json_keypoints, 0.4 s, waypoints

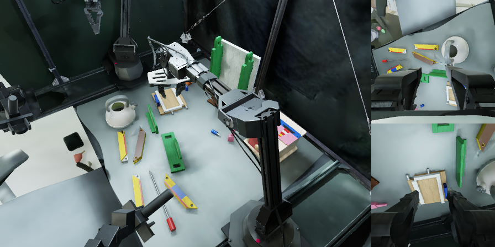R 5 58 184, 8 26 -96, -92 38 3, 36. L -137 296 370, -33 -37 -87, 26 85 -46, 34. Camera -311 -529 794, 35 55 -76, 84 -55 -1
{"right": {"points": [-4.4, 26.6, 299.4, 30.6, 47.1, 183.0, -21.4, 68.5, 184.7]}, "left": {"points": [-97.3, 341.2, 473.8, -129.9, 319.2, 357.3, -144.0, 273.8, 382.2]}}

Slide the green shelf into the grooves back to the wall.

{"right": {"points": [-40.8, 49.7, 264.3, -6.4, 71.1, 147.9, -59.5, 88.1, 148.7]}, "left": {"points": [-107.9, 335.5, 469.0, -139.9, 316.5, 351.7, -156.4, 271.2, 376.0]}}
